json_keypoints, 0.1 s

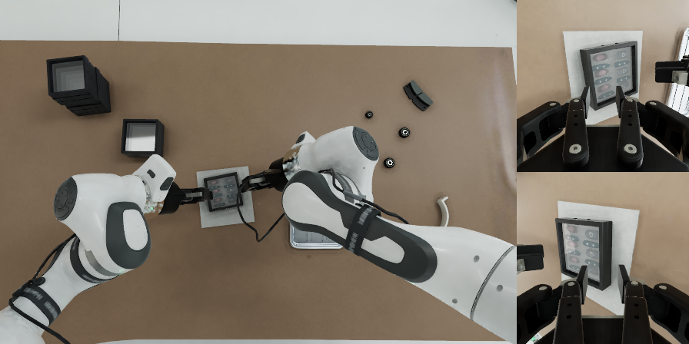R 516 7 52, -14 60 -79, 16 -77 -62, 34. L 491 122 59, 8 -52 -85, 7 -85 53, 34. Camera 427 7 886, 15 -3 -99, 0 -100 3
{"right": {"points": [531.9, -65.7, 146.8, 511.3, 27.4, 69.0, 519.9, -14.3, 35.7]}, "left": {"points": [481.5, 184.3, 160.9, 492.3, 98.6, 73.2, 488.8, 144.5, 44.7]}}

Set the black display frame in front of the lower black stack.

{"right": {"points": [535.6, -53.5, 144.7, 515.4, 39.8, 67.1, 524.0, -1.6, 33.8]}, "left": {"points": [484.6, 190.9, 149.5, 500.8, 101.2, 66.9, 494.6, 144.9, 35.8]}}
